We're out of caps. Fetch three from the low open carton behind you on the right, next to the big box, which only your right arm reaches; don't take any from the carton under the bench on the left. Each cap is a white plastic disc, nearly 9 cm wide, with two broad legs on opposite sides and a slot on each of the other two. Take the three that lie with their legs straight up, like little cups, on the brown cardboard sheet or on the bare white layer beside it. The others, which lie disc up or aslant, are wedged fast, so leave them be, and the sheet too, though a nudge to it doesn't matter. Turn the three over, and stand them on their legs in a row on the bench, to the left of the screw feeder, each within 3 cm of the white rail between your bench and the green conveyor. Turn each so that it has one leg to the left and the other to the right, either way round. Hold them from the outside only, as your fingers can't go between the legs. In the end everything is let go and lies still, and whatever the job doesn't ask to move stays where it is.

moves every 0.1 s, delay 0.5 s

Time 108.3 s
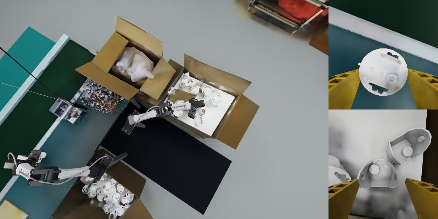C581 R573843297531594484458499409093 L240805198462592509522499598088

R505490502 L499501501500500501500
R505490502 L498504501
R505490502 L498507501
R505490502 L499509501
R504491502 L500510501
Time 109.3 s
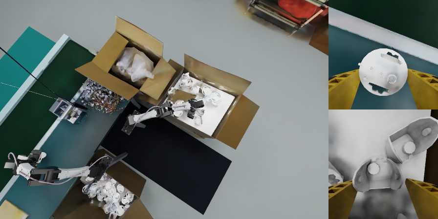C581 R572846296530594484458498409093 L239806198460591510522499598088

R502495501
hold
hold
hold
R500501500500500501494 L499500500500500501514
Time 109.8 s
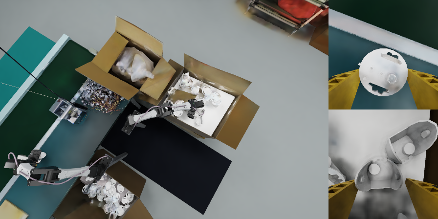C581 R572845297531594484458499409093 L239806198460591510522499598088

R500501500500500501494 L499500500500500501506
R500500500500500501488 L499500500500500501505
R501500501500500500488
R501501501500500500488 L499498500
R500502500500500500488 L499498500
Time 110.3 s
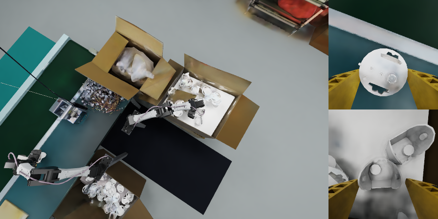C581 R573844297532593484458499409092 L239806198460591510522499598088

R500502500500500500488
R500503500500500501494
R500503500500500501494
R500504500500500500494
R496509499500500502504
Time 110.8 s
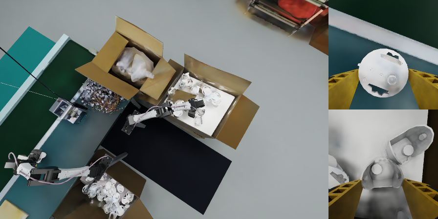C581 R573843297532593484458499409076 L239806198460591510522499598093

R495510499 L500498500
R495510499 L500497500
R496509499 L500497500
R496509499 L500497500
R496508500 L499497500
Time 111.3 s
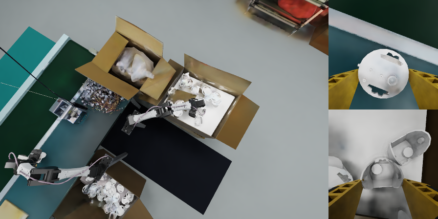C581 R574841297533593485458500409076 L239807198460591510522499598093

R497505500 L499496500
L499496500
L499496500
L499497500
L499496500
L499497500
L499497500
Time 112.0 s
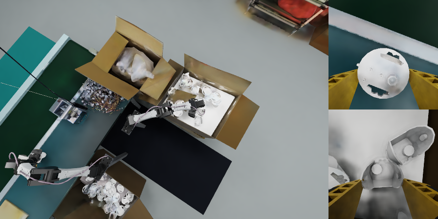C581 R573843297532594484458499409076 L239807198460591510522500597093

L499497500
L499497500
L499497500
L499497500
L499497500
L499497500
L499497500
L499497500
L499497500
L499498501
L499498500
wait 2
R500494500 L499496500
R501487500 L499492500
R504472501500500498500 L499485500
R507458502500500497500 L498478500
R511435503501499493500 L498468500
R519412504502499487500 L499463500501500501500
R522386505503500481500 L503458499503501500500
R518369503503500478500 L507457498505501499500
R505368502503499479500 L513458502508502497500
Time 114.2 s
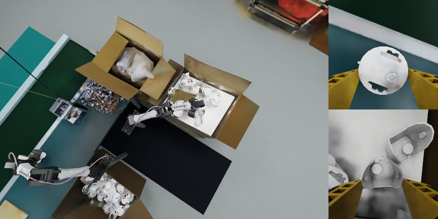C581 R571843297528595484457498410076 L240805198462592509522499597093

R493377501503499481500 L516460504511503495500
R479388507503496484500 L519464510514503495500
R471395514505493486500 L521467516515504495500
R462400524507489486500 L524470522516504494500
R458402530509486485500 L524471526516504494500
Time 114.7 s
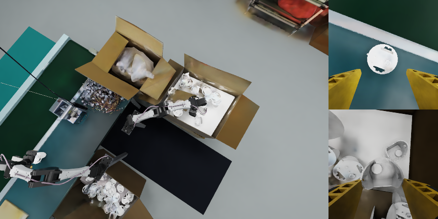C581 R572813297538592487458505409076 L245789198466593511523497597093

R451407533510483485500 L524473529516503494500
R448411535511482485500 L525474531517503494500
R443418537512480485500 L526474534517502494500
R440423539513479485500 L527474537517501494500
R436429540515478486500 L527474537517500493500
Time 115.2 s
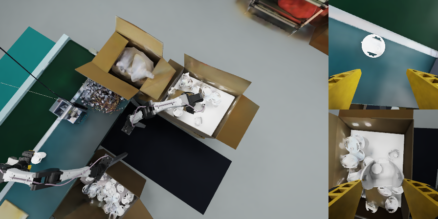C581 R559779302549587497465517408076 L255776201476594525526482595093

R434432542516477485500 L529476536517500492500
R430438542517476486500 L529478535517499491500
R426442541518476487500 L529480535517499491500
R423446538519475489500 L532482535517499489500
R421448537521475491500 L534485535517498487500
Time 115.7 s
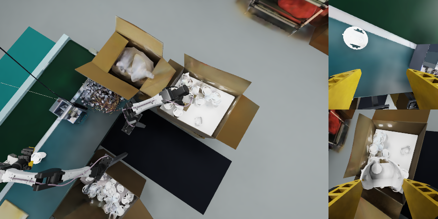C581 R537756314557580519487532406076 L265767210482591538528467590093

R418451533522475493500 L534487535517498486500
R416454531522474495500 L533487534517498486500
R413457525523473498500 L533486534517498486500
R412458521523473500500 L533485533517498485500
R409461514522471503500 L535485532517498485500
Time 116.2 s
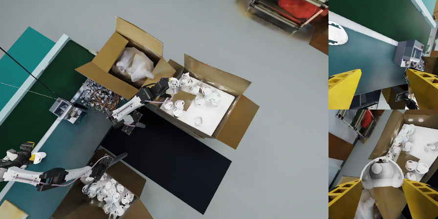C581 R508739331554566552519551416076 L275756222486583553527452583093

R407463509522470505500 L535486531517499484500
R406466501520468507500 L537486530517500483500
R405469495519467509500 L537487529517500482500
R406471486517465511500 L538488527516501481500
R408474479515464513500 L540488525515501480500
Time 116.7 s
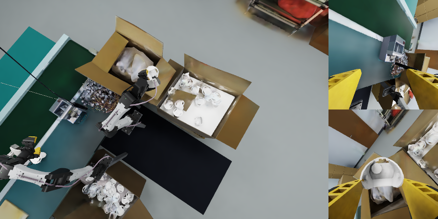C581 R473727343530547583546569444076 L287748234492574567522436573093

R412478471512463514500 L541489523515503479500
R416481465509462514500 L542490521514504478500
R422485459506462514500 L543491519513505478500
R426486454505461514500 L544492518513506477500
R434491451502461514500 L546493515512507477500
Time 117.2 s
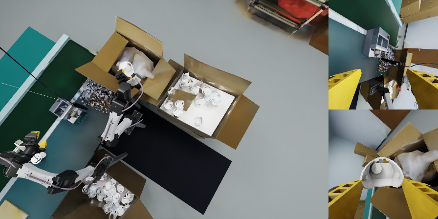C581 R431718343480526594552585488076 L302738246499558581516420557093

R439495449499461513500 L547494513510508476500
R446499445496461512500 L547496510508509476500
R451501443495460511500 L547498509507510475500
R458503441493461509500 L547500506505511476500
R462505439492460508500 L548502504504512475500
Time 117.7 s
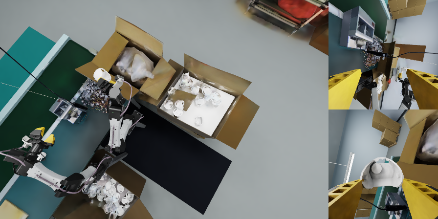C581 R402717330436514576535593513076 L316732252509543590509410543093

R467506437491461507500 L547504503503513476500
R472508435490461506500 L547506501501513476500
R477509435490464504500 L544509501498513477500
R481509437490467502500 L540510501496512478500
R486505442492474501500 L533511502496510481500
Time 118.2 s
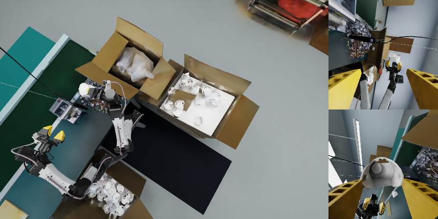C581 R379723309404507526511598513076 L337726256526526593498404528093

R489501449494481502500 L527512503495508483500
R493495462498490503500 L519513504494505485500
R495491476499497503500 L512514506493504487500
R497489491501503503500 L504515506493502489500
R499489499502505503500 L499515506493501492500
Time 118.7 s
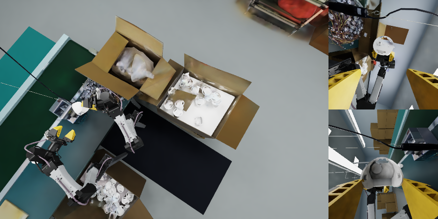C581 R369730287402505480505600500076 L353724256541515590489403521093

R501489502503505503500 L498515505494500493500
R501489501504503504500 L498515505494500494500
R502488500504502504500 L498514505495500494500
R502489500504502504500 L497514505495501495500
R502489500504502503500 L497513504495501495500
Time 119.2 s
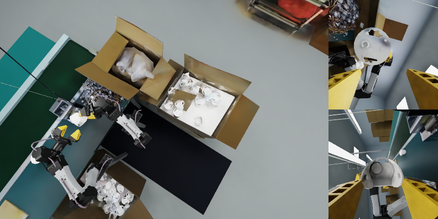C581 R366732272407503463506600494076 L360723256548511587482404522093

R501491500503501503500 L498510504497501497500
R501492499503501502500 L499507503498501498500
R501492499503500502500 L500503501
R501493499
R501494499
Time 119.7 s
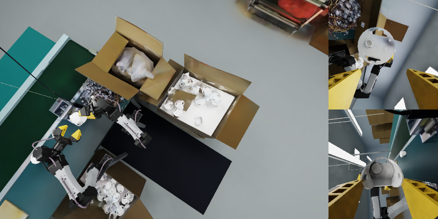C581 R366732273406502466505600494076 L360725257548512587479405525093

R501496499
hold
hold
hold
hold
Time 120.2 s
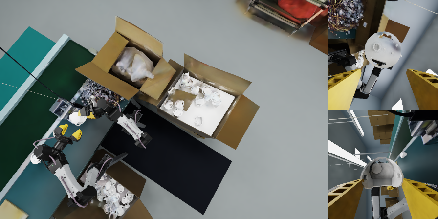C581 R366730273406501466503600496076 L359727258548513587477406527093

L501499503
L501499506499500500500
L501499508
L499497506
L498495507500498500500
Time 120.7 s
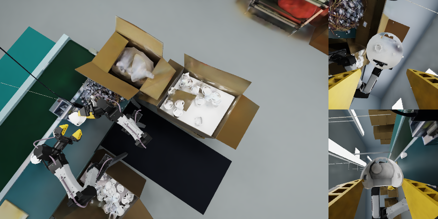C581 R366729273406501466502600497076 L360727257548513587477406527093

L498494509
L498495511
L497494508500497501500
L496494508500496501500
L496494509501496501500
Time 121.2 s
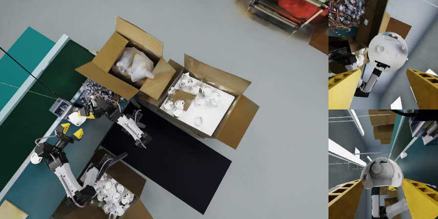C581 R366729273406501466502600497076 L361728259551514585476407529093

L496493510501497502500
L495493508501497501500
L495493509501497502500
L495493510502496502500
L495494512502497502500
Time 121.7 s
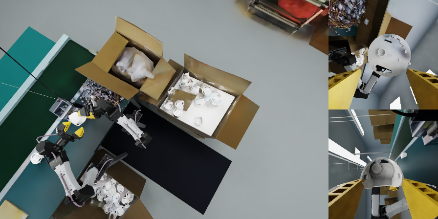C581 R366729273406501466502600497076 L362729262552514584476408530093

R501500498 L496494509501497501500
R501500497 L497496509
R501499496 L496496511
R501499496 L496497513
R501499495 L496498511
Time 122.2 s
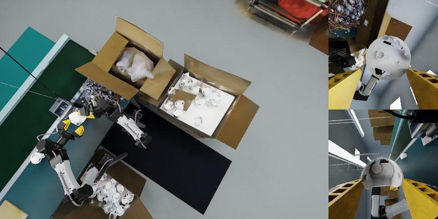C581 R366730274405502468503600497076 L361730264551514585476408530093

R502499494500497501500 L496499511
R501499495 L494500511499497500500
L494499509499497500500
L494498507499496500500
L495498506499496500500
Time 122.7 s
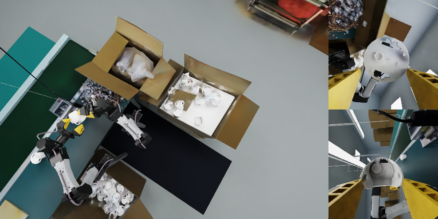C581 R366730274405502469503600496076 L361729267551513585477407529093

L495498505499496500500
R500501502 L494499505499496500500
R500502502 L494499505499496500500
R499502502 L494500505499497500500
R499503503 L495500503
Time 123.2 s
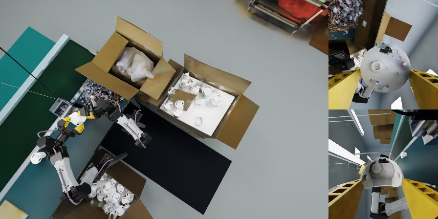C581 R366729273406501466503600497076 L361730268552514584477407529093

R499504503 L497500502
R499504502 L498500501
R499503502
R499503502
R499502502 L501498498
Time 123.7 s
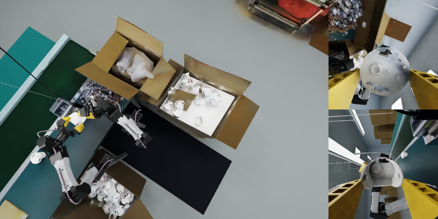C581 R367729273406501466502600497076 L360729269551514585477407529093

R499502502 L501498498
R500502501 L501498499
R500502501 L501498499
L501498499
L501498499
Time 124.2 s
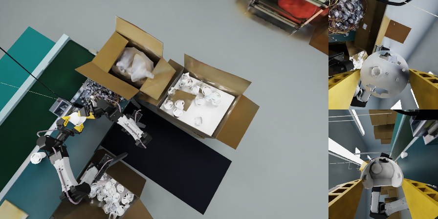C581 R366729273406501466502600497076 L359730270549515586476408530093

L501498499
L501498499
L501498499
L501498499
L501498499
L502498499
L502498499
L501498499501500500494
L501498499501500500494
L501498499501500500488
L501499499500500500488
L501499499500500500488
L501499499500500500494
L501499499500500500494
L500499499500500500494
L500499499500500500504
hold
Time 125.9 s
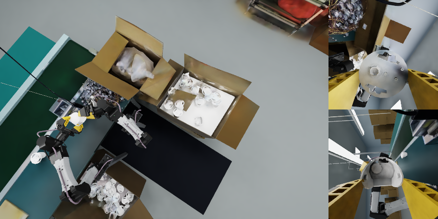C581 R366730273406501466502600497076 L359730270549515586476407529087

hold
R500499500500500500518
R500499500500500500518
R500499500500500500511
hold
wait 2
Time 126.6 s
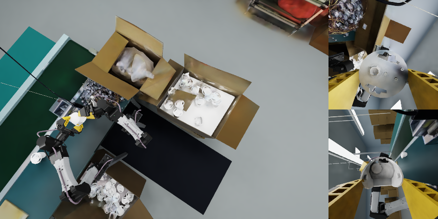C581 R366730273406501466502600497079 L359730270549515586476407529087

R503498512501502500500 L496500498
R507497523503504500500 L492500496
R513489538507511500500 L483501494500498503500
R518479545512516502500 L476501493500497505500
R522468547518522504500 L469502495500496507500
R524467547521526503500 L465504497499495509500
R527469546520529500500 L461509500498494510500
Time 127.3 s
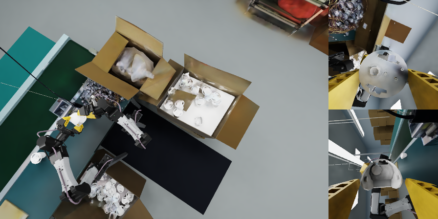C581 R367730275405502469503600496093 L359730269549515586476408530087

R529472548519533497500 L460511501498494511500
R533474549518535495500 L459512500498493512500
R536475551518537493500 L458513500497493513500
R542478551516538491500 L458515499495492514500
R547481551514539489500 L456516499494492515500
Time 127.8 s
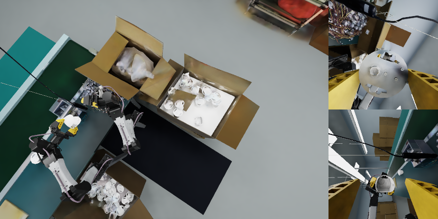C581 R375723298400504505504600508093 L348730265542521588477408533087

R555484549511540487500 L456519497493493515500
R560486548510540486500 L456520496492493515500
R567488544507539484500 L456522494491494515500
R571491541504539483500 L457523492490494515500
R578494536502538482500 L458524490488495516500
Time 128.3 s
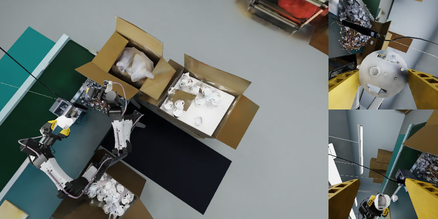C581 R388716315412506548517597519093 L336731264533529590483408536087

R582497531500538481500 L459525488487496515500
R588500523496537480500 L459526486487497515500
R591501517493536480500 L459528485486498515500
R593503509491535481500 L461529483485499514500
R593505503489533482500 L462529482485500513500
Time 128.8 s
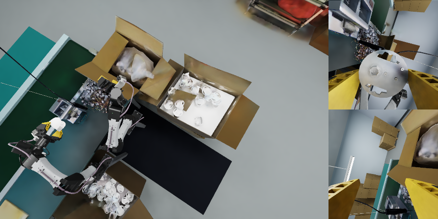C581 R412714334450515585541591508093 L322736260520542588492411545087

R593507494487532483500 L463530480484501513500
R593508489486530484500 L464531478484501512500
R591511482484529487500 L466532477483502512500
R589510476483527488500 L466532476483502511500
R587511470482526490500 L467532476482503510500
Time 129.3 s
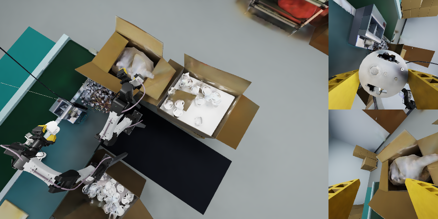C581 R452719344505533594554579469093 L309742253509560580503420560087

R585513466481525492500 L467533475482502510500
R582516462480524494500 L467534475482502509500
R581517459480523495500 L468534475482502509500
R579519456481523497500 L467534475482502508500
R577521454481522498500 L467535475482501508500
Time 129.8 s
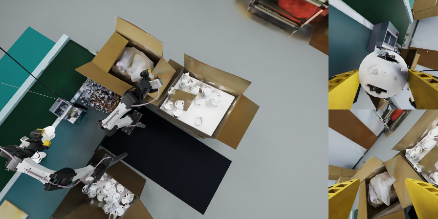C581 R486727339540550577544563436093 L299749245502572569512431571087

R575524452481521500500 L467536475482501508500
R573527450481521501500 L467536476482500508500
R571531449482520501500 L466536477482499508500
R568534449483520502500 L465537478482498508500
R565539449483519503500 L465538478482497508500
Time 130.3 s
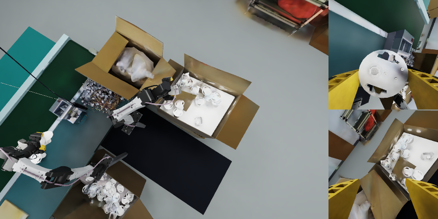C581 R522739323562566542518540410093 L288758237493584554522449583087

R563542450484519503500 L466540478482497507500
R559548452484518503500 L469543479482496506500
R556552453485517503500 L471548479482496505500
R552557456486516502500 L474552480482495504500
R550559458487515501500 L477556482482495503500
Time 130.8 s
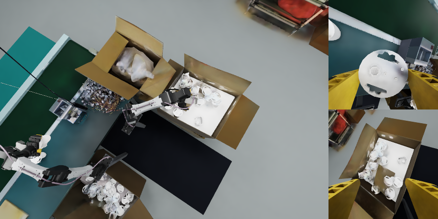C581 R547753306564576513494521402093 L277765232482589541527464589087

R544564463489512502500 L481558484483495502500
R540568467491510502500 L484559486483496501500
R532574475493508503500 L489560488485497499500
R527578481494506504500 L493562491487497498500
R518575487495504506500 L497561491488498497500
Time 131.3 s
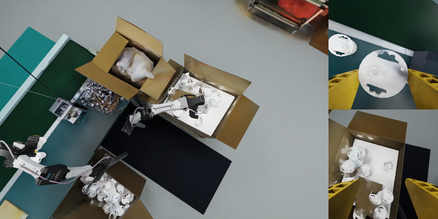C581 R570778289557581486473502404093 L264772228466590529527480594087

R512571490496503506500 L501559491489498496500
R508557491497502504500 L503553491491499496500
R505547491498502503500 L505549492492499495500
R506532491498502501500 L506543492493499495500
R506522492499502500500 L507539492493499495500
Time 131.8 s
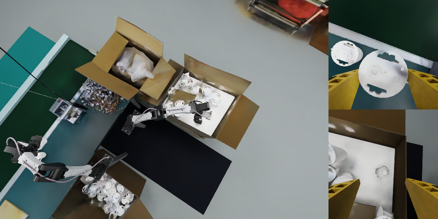C581 R582810281548583473464490407093 L255786226458589518524492597087

R506512493 L508534492493499495500
R506506493 L508531492493500495500
R506503493 L508529492493500495500
R505503493 L508529493493500495500
R504505493 L508529493493500495500
